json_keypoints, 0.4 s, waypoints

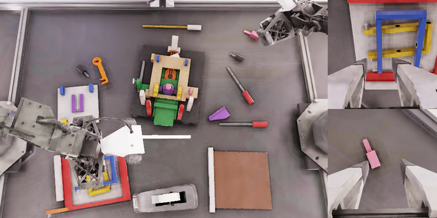R 304 -299 92, 50 23 -83, 59 -79 14, 35. L -61 168 102, 2 5 -100, -99 -15 -3, 27. Camera -161 14 798, 30 -2 -96, -1 -100 1
{"right": {"points": [243.9, -326.3, 191.7, 287.9, -276.9, 87.9, 320.7, -320.7, 95.7]}, "left": {"points": [-63.9, 161.6, 222.0, -84.5, 164.0, 101.5, -38.4, 171.0, 102.8]}}

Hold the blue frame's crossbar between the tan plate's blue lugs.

{"right": {"points": [282.6, -341.6, 170.7, 283.4, -288.3, 59.7, 330.1, -317.5, 59.7]}, "left": {"points": [-64.0, 161.7, 222.1, -84.5, 164.1, 101.6, -38.7, 171.0, 102.9]}}
